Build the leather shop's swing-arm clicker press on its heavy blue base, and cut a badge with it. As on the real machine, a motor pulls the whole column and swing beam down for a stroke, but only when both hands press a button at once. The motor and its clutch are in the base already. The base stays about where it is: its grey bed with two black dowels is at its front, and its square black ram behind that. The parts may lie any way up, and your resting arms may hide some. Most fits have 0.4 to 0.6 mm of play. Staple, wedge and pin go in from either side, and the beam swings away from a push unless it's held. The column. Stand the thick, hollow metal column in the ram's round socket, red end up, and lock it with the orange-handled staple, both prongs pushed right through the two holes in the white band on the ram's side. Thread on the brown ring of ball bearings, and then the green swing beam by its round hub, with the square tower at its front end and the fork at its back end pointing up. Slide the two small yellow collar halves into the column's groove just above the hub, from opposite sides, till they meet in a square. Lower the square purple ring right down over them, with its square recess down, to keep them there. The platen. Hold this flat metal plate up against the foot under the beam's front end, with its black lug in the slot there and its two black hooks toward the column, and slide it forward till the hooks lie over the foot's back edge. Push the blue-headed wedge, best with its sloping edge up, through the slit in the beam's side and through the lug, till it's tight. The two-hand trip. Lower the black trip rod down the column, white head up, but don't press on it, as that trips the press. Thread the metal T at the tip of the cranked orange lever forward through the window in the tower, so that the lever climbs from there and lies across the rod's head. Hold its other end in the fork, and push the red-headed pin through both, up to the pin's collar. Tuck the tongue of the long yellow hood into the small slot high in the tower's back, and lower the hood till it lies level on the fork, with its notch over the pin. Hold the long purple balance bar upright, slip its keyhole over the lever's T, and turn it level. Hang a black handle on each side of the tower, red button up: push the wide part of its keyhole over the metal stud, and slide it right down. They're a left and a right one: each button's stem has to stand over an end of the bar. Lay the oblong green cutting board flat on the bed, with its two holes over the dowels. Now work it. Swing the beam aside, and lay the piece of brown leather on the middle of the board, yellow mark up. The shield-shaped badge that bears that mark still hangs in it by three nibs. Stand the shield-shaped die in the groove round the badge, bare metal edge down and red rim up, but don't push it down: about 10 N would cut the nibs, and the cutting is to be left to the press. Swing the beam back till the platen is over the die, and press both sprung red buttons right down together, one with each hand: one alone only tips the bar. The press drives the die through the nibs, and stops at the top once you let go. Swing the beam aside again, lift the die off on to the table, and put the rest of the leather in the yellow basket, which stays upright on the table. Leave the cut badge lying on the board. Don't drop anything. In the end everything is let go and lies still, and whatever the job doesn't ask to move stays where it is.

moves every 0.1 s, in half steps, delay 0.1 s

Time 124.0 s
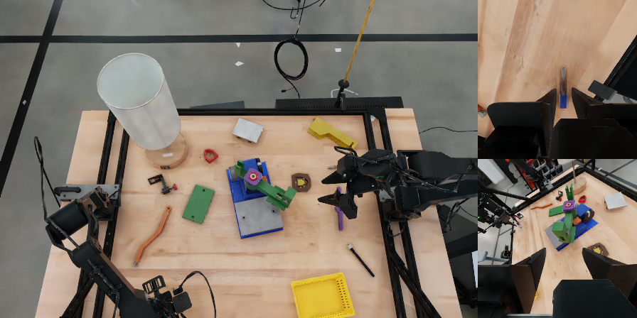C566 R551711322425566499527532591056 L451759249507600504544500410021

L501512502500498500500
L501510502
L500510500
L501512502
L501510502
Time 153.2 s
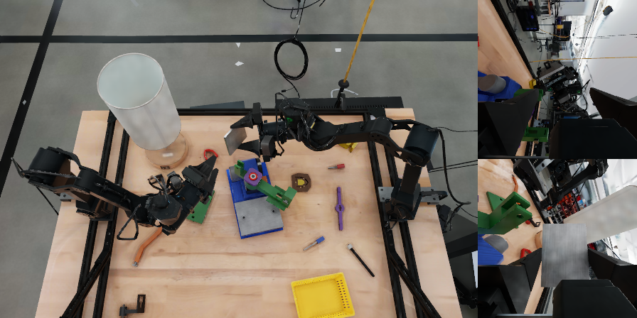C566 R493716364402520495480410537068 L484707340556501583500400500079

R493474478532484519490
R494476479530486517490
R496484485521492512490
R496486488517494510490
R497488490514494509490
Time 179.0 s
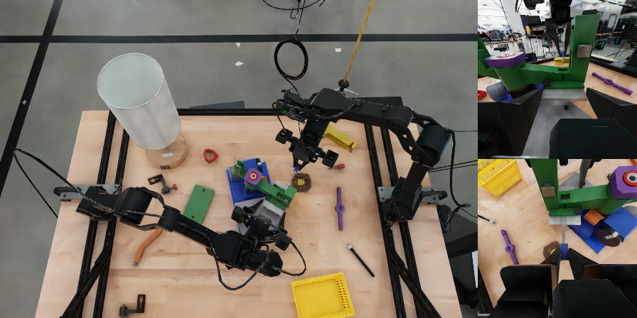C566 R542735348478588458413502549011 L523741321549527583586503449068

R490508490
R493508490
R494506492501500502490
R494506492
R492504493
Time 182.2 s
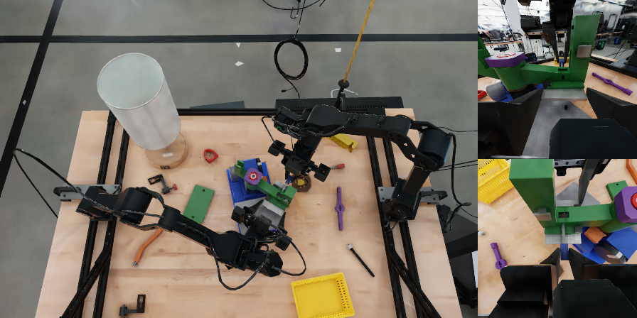C566 R536738339475587458414499550011 L523741321549527583586503449068

hold
hold
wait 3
R496500495
R492502489
R491502484500500497490
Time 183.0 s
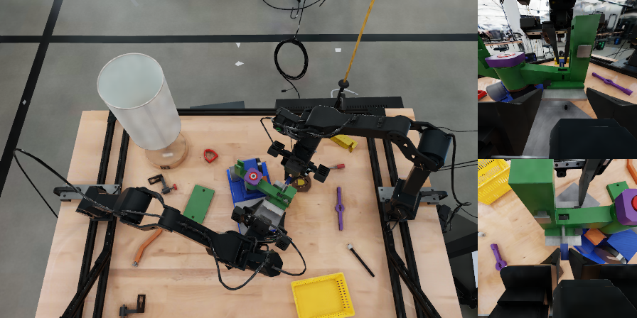C566 R535738338475587458414499550011 L523741321549527583586503449068

R492502483
R494500492
R495500494
R494500492
R494502489
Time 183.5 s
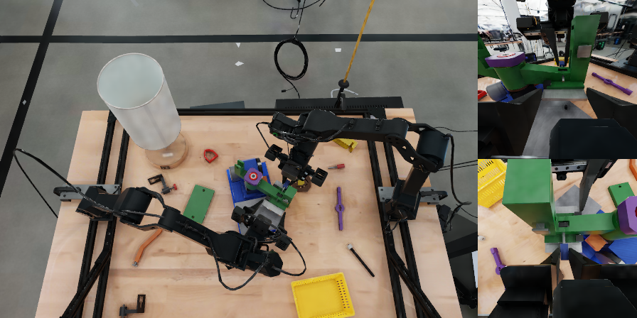C566 R533738335476588459414500550011 L523741321549527583586503449068

R497502492
R494500492
R494500489
R492500489
R494500489
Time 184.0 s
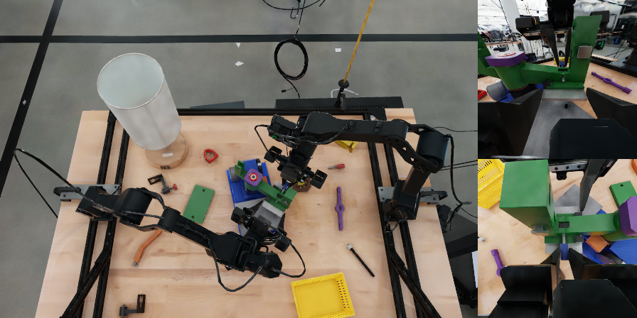C566 R533738334477589460414501551011 L523741320549527583586503448068

R494500492 L501498504
R494500495 L501498504
R495498494 L501498504
R495498494 L501498504
R495500496 L501498504
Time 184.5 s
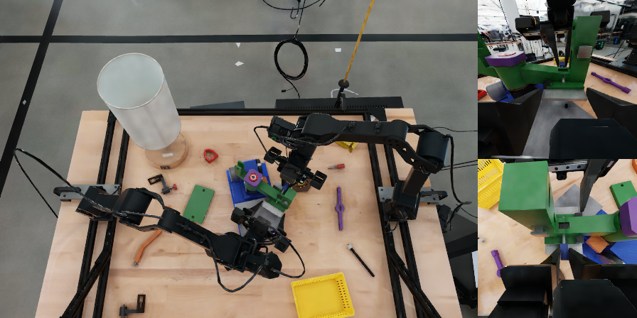C566 R533738334477589460414501551011 L523741320549527583586503448068

R495500496 L501498504
R495498496 L501498504
R495498494 L501500504
R495498494 L501500504
R495500496 L501498504
R495500496 L501498504
R495498496 L502498503
R496498495 L501500504
R496498495 L502498503
R496500495 L501498504
R498500497 L501498504
R499500498500500503490 L501498504
R500500500501500504490 L502500503
R501500502 L501500504
R501502502500500503490 L501498504
R499500498
R496498495
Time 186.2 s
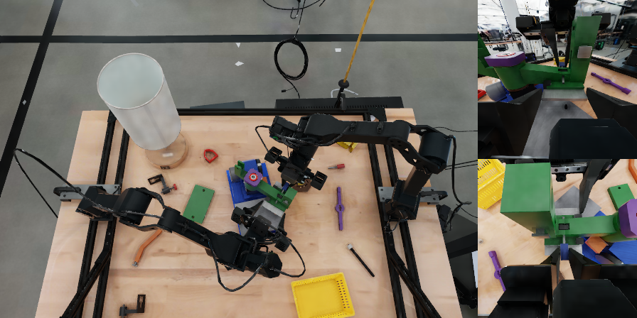C566 R533738334474588460414498551011 L523741320549527583586502448068

R496498495
R495498496
R496500498
R495502496
R496504495
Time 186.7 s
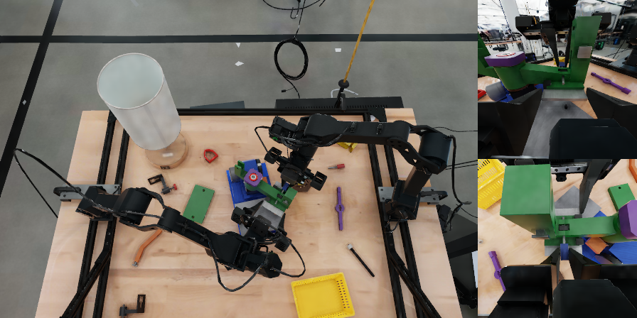C566 R533738333475588460414499551011 L523741320549527583586502448068

R499504496
R499500496
R500500493
R498498494
R499498496
R498500497
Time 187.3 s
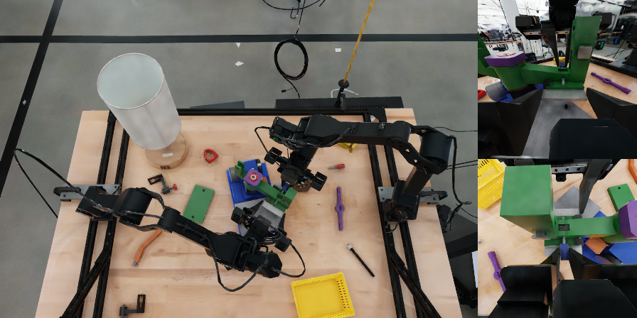C566 R533738333474588461414498551011 L523741320549527583586503448068

R496500498
R496500495
R495500494
R495500494
R496500495
R496500495
R496500495
R496500495
R496500495 L501500504
R496500495
R496500495 L501498504
R496500495 L501498504
R496500495
R496500495 L501498504
R496500495 L501498504
R496500495
R496500495 L501498504
R496500495498500501514 L501498504
R496500495498500501514 L501498504
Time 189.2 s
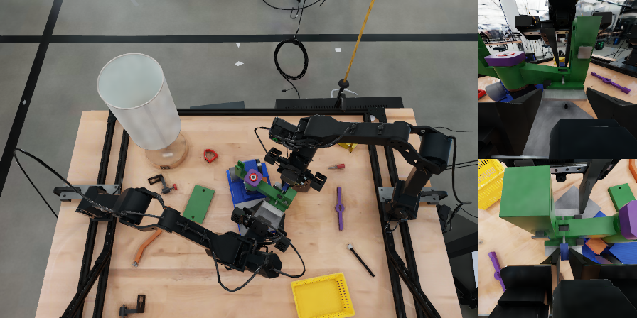C566 R533738333475588461414498552012 L523741320549527583586503448068

R496502495498500501512 L501498504
hold
hold
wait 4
R505488506
R509476516502500499500
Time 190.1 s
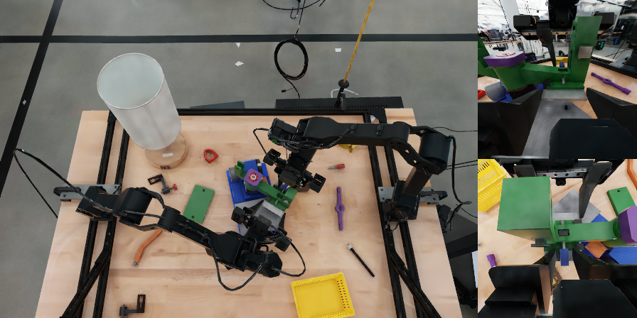C566 R532738332474588460414498552024 L523741320549527583586502448068

R514462522
R517454522
R510468513
R504488505
hold
